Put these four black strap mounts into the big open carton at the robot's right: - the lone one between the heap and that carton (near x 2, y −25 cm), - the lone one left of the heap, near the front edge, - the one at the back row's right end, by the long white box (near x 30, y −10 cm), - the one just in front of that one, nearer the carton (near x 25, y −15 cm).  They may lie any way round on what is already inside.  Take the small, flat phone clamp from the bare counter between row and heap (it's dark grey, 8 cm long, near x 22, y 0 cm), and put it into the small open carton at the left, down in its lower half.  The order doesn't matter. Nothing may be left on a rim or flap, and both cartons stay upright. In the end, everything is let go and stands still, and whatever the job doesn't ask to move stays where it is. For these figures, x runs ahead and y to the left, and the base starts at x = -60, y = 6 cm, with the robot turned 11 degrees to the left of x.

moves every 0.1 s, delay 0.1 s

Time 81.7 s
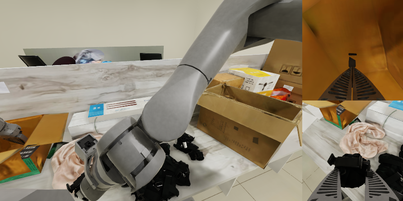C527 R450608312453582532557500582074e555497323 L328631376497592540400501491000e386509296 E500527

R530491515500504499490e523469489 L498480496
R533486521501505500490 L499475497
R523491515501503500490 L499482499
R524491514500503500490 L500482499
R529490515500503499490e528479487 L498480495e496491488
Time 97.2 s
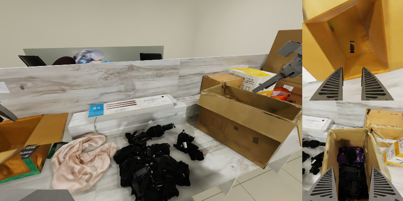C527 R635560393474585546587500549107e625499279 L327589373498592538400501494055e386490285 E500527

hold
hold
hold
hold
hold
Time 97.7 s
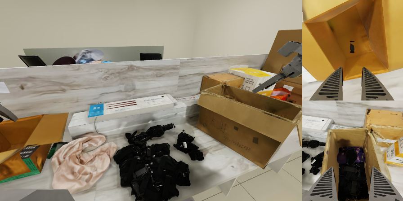C527 R635560393474585546587500549107e625499279 L327589373498592538400501494056e386490285 E500527

hold
hold
hold
hold
hold
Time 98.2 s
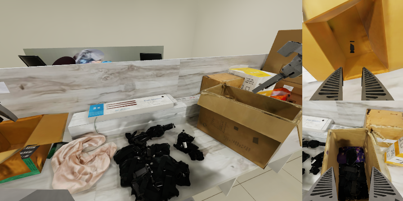C527 R635560393474585546587500549107e625499279 L327589373498592538400501494056e386490285 E500527

hold
hold
hold
hold
hold
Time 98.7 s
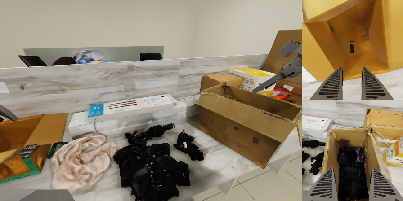C527 R635560393474585546587500549107e625499279 L327589373498592538400501494056e386490285 E500527

done
